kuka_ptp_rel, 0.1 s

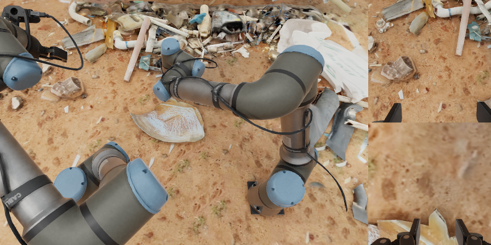R joints -38 -119 -92 -59 91 29, 499 48 81, 1 1 -100, 38 -92 0, 47. L joints -45 -53 -110 -84 72 41, 373 438 438, 50 2 -87, 0 -100 -3, 88. Camera -155 -4 989, 47 -1 -88, 1 -100 2

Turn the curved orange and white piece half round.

R: PTP_REL {A1 0.02, A2 -0.63, A3 -0.57, A4 1.20, A5 0.00, A6 0.02}
R: GRIP(46.4)
